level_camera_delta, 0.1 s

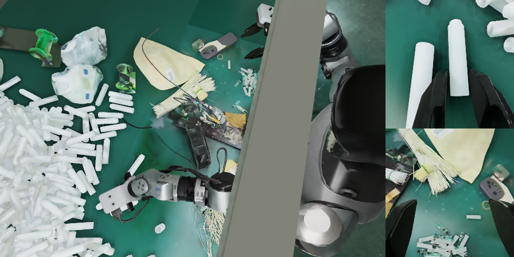R 155 529 433, -78 63 -3, -2 2 100, 69. L -224 689 24, -69 70 -18, -42 -19 88, 22. Camera 705, 0 95 33, 100 0 0

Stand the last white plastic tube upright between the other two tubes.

R510514497508486492459 L500500500500500500491
